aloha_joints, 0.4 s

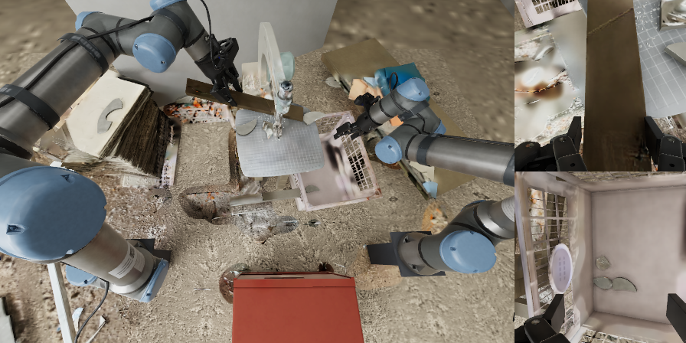R joints -55 -99 -123 -34 105 27, 461 -308 383, 5 34 -94, 16 -93 -33, 87. L joints -106 -107 -79 -85 61 90, 508 127 584, -15 -47 -87, -95 30 0, 56. Camera 1 74 1143, 38 -2 -92, -3 -100 1
[-1.859, -1.859, -1.387, -1.478, 1.059, 1.572, 0.64, -0.963, -1.730, -2.143, -0.596, 1.825, 0.473, 0.99]

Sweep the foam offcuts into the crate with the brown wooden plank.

[-1.887, -1.845, -1.410, -1.431, 1.061, 1.511, 0.19, -0.963, -1.730, -2.143, -0.596, 1.825, 0.473, 0.99]
